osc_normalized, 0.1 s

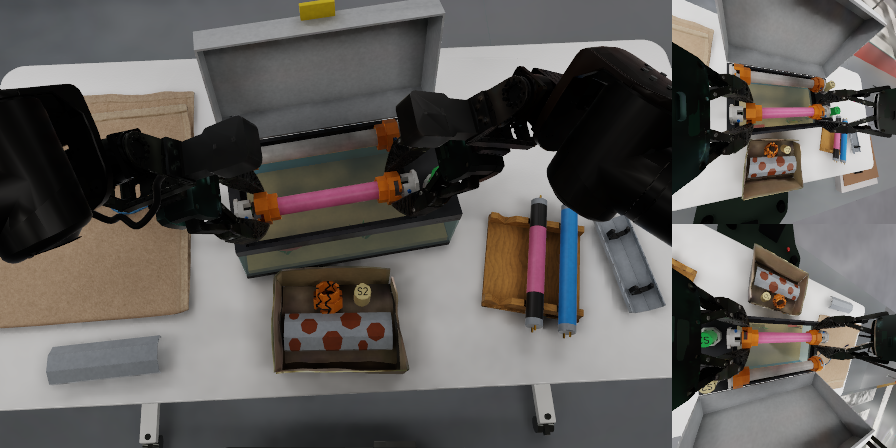R 513 -76 140, 8 52 -85, 97 14 18, 41. L 485 104 141, 22 -47 -86, -97 -15 -17, 41. Camera 152 5 824, 41 0 -91, -2 -100 -1

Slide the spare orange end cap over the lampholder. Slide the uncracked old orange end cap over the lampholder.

[0.005, -0.002, 0.001, -0.002, -0.003, -0.001, 0.28, -0.003, 0.003, 0.004, 0.000, 0.000, 0.000, 0.27]
